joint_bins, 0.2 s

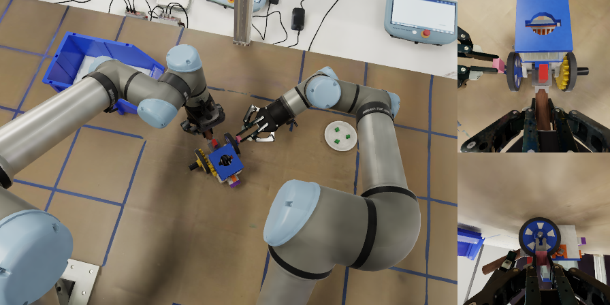R joints 87 -41 67 -63 -49 18, 591 -92 97, -57 69 -45, -73 -68 -13, 20. L joints -106 -124 -83 -70 79 122, 584 21 95, -17 -16 -97, -68 73 0, 23. Camera 256 -122 972, 30 7 -95, 22 -98 0

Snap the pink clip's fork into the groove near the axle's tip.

128 129 126 129 128 130 1 128 128 128 128 128 128 1
